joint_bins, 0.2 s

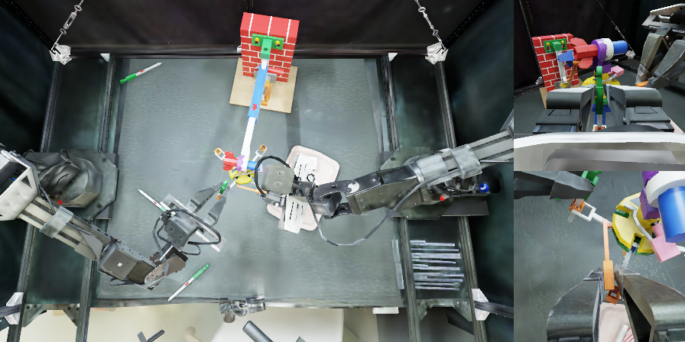R joints 17 -8 28 -42 35 60, -53 -31 212, 18 71 -68, 97 -24 0, 7. L joints -38 11 24 85 86 -125, -48 53 233, 78 -62 -10, -62 -78 -2, 7. Camera -165 -10 877, 23 -1 -97, -1 -100 1

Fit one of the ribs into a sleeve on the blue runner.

128 128 128 128 128 129 0 127 130 130 127 129 125 0
